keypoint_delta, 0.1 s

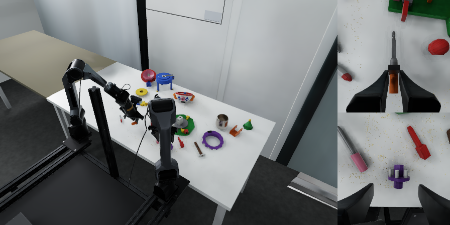R -12 875 843, 20 97 -12, 91 -23 -35, 74. L -194 885 1017, 19 94 29, 85 0 -53, 17. Camera 948, 0 63 77, 100 -1 0

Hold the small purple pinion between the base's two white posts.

R501502499507500494499499498 L500500500490500506510500494
